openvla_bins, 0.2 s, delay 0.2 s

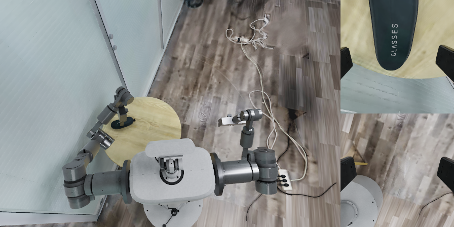R 399 78 1390, -3 21 98, 100 -7 5, 94. L -362 36 1405, -22 54 81, 36 82 -44, 94. Camera 1362, -2 -47 -88

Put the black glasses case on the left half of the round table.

done
